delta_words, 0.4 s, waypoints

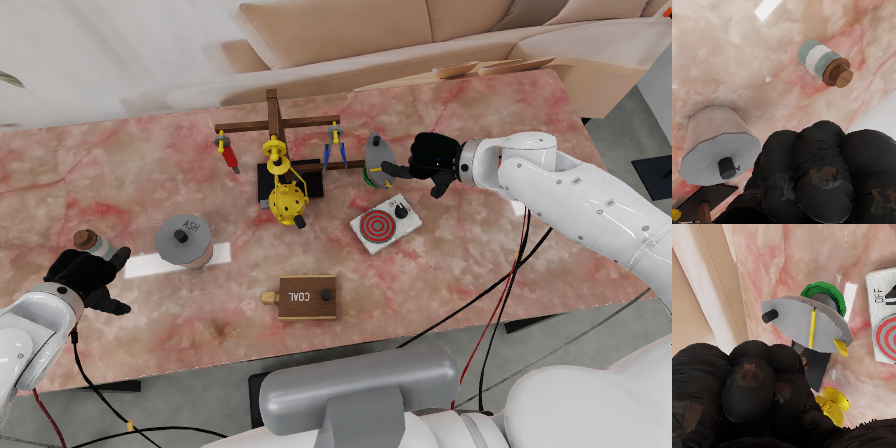R 171 708 454, 1 97 24, 89 11 -44, 88, tips -30 -92 205, -23 -207 202, 8 -122 130, 21 -121 123, 31 -118 111. L -450 744 208, 0 100 -1, -17 1 98, 89, tips -47 89 190, -41 203 195, -1 122 125, 9 123 120, 18 125 100. Camera 914, 0 91 41, 100 0 0

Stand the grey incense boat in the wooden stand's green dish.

R right 59 down 6 near 57 tipnear 6 cw 24 tipleft 3 open 1t500500500i500500500l500500500 L right 0 open 1t500500500r500500500l500500500
